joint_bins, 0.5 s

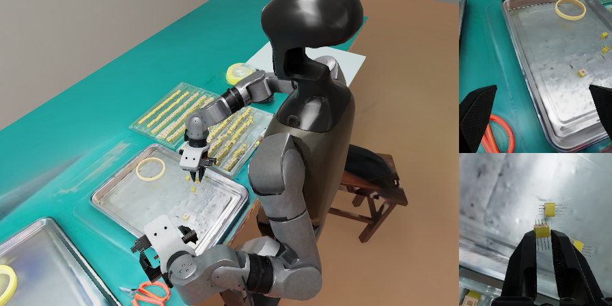R joints -72 -15 75 24 14 31 55, 245 55 38, -16 37 -92, 93 37 -1, 11. L joints 25 22 52 -35 -9 41 -70, 165 277 132, 76 -31 -58, -34 -94 5, 82. Camera -101 438 714, 35 -57 -74, -85 -53 0

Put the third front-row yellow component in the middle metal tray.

131 134 131 142 126 118 126 92 128 128 128 128 128 128 128 255
